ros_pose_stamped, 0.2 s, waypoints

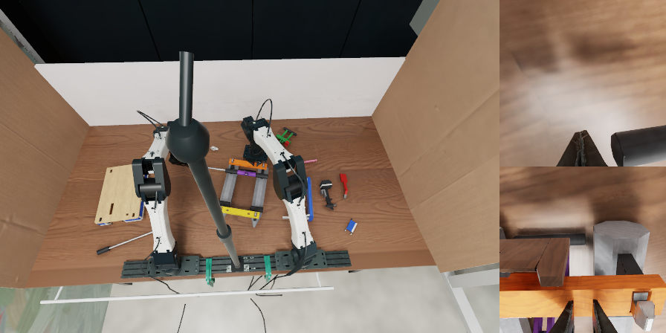R 408 -94 107, -1 0 -100, -23 -97 0, 13. L 442 220 59, 0 -21 -98, -24 -95 20, 2. Camera -149 -35 1010, 51 -3 -86, -5 -100 0
right_pose: {position: {x: 0.4076, y: -0.0936, z: 0.1073}, orientation: {x: 0.993, y: -0.117, z: -0.006, w: 0.001}}
right_gripper: {position: 0.0128}
left_pose: {position: {x: 0.4421, y: 0.2200, z: 0.0590}, orientation: {x: 0.987, y: -0.119, z: 0.014, w: 0.103}}
left_gripper: {position: 0.0016}

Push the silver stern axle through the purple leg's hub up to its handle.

right_pose: {position: {x: 0.3984, y: -0.0990, z: 0.0795}, orientation: {x: 0.992, y: -0.118, z: -0.040, w: 0.019}}
right_gripper: {position: 0.0119}
left_pose: {position: {x: 0.4432, y: 0.2192, z: 0.0601}, orientation: {x: 0.987, y: -0.121, z: 0.016, w: 0.102}}
left_gripper: {position: 0.0019}
